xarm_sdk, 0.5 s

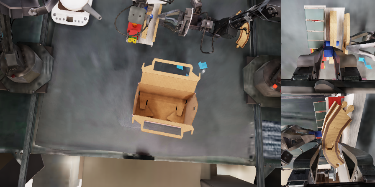R 192 -35 108, 15 99 -1, 0 -1 -100, 34. L 199 24 157, 1 -2 -100, -14 -99 1, 18. Camera -259 20 928, 20 0 -98, 6 -100 1
right.set_servo_cartesian([191.9, -34.9, 108.3, -90.8, 0.2, -8.9])
right.set_gripper_position(424)
left.set_servo_cartesian([199.3, 24.5, 157.4, 179.2, -0.7, -7.9])
left.set_gripper_position(216)

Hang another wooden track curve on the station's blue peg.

right.set_servo_cartesian([191.2, -29.7, 113.5, -89.8, -0.9, -8.5])
right.set_gripper_position(0)
left.set_servo_cartesian([197.4, 22.4, 158.1, 178.9, -0.8, -8.2])
left.set_gripper_position(0)
